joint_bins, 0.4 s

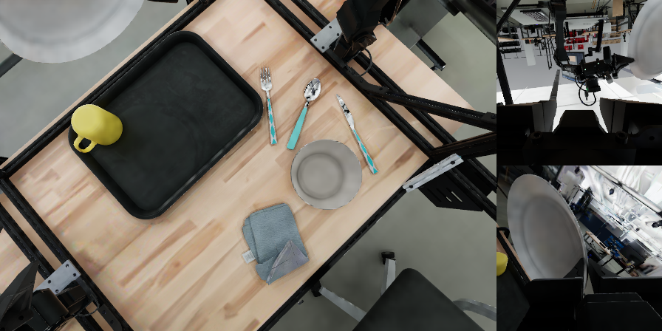R joints -23 79 76 -9 39 -32, 267 -127 411, 88 45 -16, 45 -64 62, 4. L joints 2 30 48 -21 -6 5, 23 219 399, 12 -99 -4, 99 12 9, 49. Camera -116 -11 701, 10 -7 -99, -68 -73 -1

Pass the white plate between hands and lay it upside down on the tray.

128 128 128 128 128 128 0 117 103 119 118 138 120 161
